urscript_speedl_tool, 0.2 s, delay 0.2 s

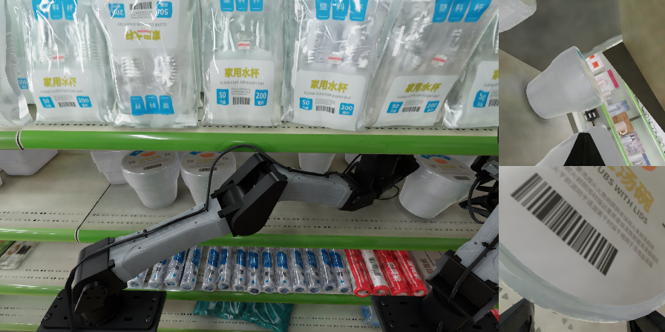R 523 415 473, -27 65 71, 69 -38 61, 62. L 414 376 585, 76 -3 65, 28 -89 -37, 0. Camera 512, 0 57 82, 100 0 0

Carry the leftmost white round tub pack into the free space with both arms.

speedl(in_tool([-0.022, -0.012, 0.012, 0.01, 0.00, 0.01]), a=5) # right
rq_move(93) # right
speedl(in_tool([-0.005, -0.024, 0.002, 0.00, 0.00, 0.00]), a=5) # left
rq_move(255) # left
